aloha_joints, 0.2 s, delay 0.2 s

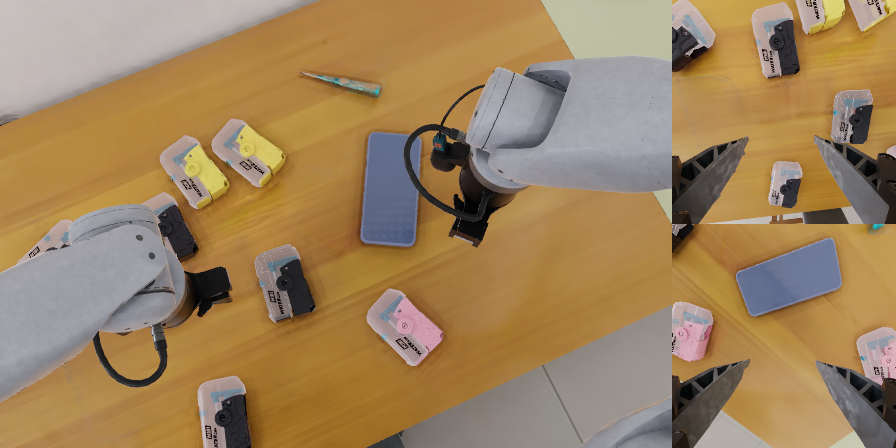R joints 34 -34 -73 -110 91 44 4, 323 -296 84, 0 1 -100, 68 -74 -1, 77. L joints -7 -58 34 -105 -165 21 56, 344 84 86, 0 0 -100, -12 -99 0, 78. Camera 143 -25 987, 24 -11 -96, -41 -91 0
[-0.122, -1.015, 0.600, -1.832, -2.871, 0.373, 0.982, 1.00, 0.595, -0.593, -1.267, -1.918, 1.597, 0.761, 0.072, 0.98]

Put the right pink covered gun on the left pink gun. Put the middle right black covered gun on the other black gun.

[-0.046, -1.051, 0.508, -1.656, -2.893, 0.451, 1.023, 1.00, 0.588, -0.673, -1.339, -1.720, 1.346, 0.623, 0.380, 1.00]
